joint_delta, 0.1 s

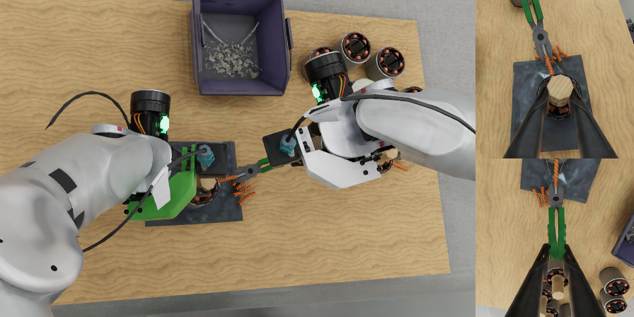R joints -92 -32 111 6 64 36 42, 281 -79 116, -3 17 -98, 98 22 0, 14. L joints -76 23 -117 28 -51 -31 -17, 260 17 73, -9 -79 -60, -99 11 0, 18. Camera 161 202 712, 18 -33 -93, -10 -94 32

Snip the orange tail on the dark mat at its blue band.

R496494500494501502501516 L503501498501501501502488
